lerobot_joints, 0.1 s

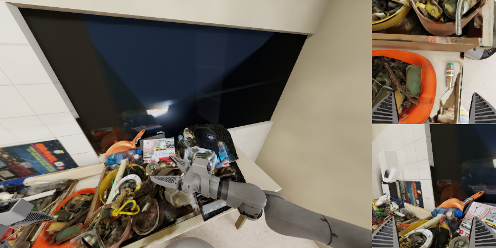R joints -52 -65 -45 -142 44 0 1, 360 126 313, 43 90 -8, 89 -43 -10, 119. L joints 146 52 -79 -117 -7 9 -73, 167 550 170, 5 -13 -99, -92 -39 0, 119. Base. Camera 51 24 711, 86 0 -50, 0 -100 0
{"right_j1.pos": -51.7, "right_j2.pos": -64.8, "right_j3.pos": -45.0, "right_j4.pos": -141.6, "right_j5.pos": 44.2, "right_j6.pos": 0.0, "right_j7.pos": 0.6, "right_grip.pos": 99, "left_j1.pos": 145.7, "left_j2.pos": 51.7, "left_j3.pos": -78.9, "left_j4.pos": -116.7, "left_j5.pos": -7.0, "left_j6.pos": 8.6, "left_j7.pos": -72.9, "left_grip.pos": 99, "forward.pos": 0.0, "left.pos": 0.0, "turn_left.pos": 0.0}

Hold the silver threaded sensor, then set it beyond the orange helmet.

{"right_j1.pos": -51.7, "right_j2.pos": -64.8, "right_j3.pos": -45.0, "right_j4.pos": -141.6, "right_j5.pos": 44.1, "right_j6.pos": 0.0, "right_j7.pos": 0.6, "right_grip.pos": 99, "left_j1.pos": 145.7, "left_j2.pos": 51.7, "left_j3.pos": -78.9, "left_j4.pos": -116.7, "left_j5.pos": -7.0, "left_j6.pos": 8.6, "left_j7.pos": -72.9, "left_grip.pos": 99, "forward.pos": 2.0, "left.pos": -0.7, "turn_left.pos": 0.0}
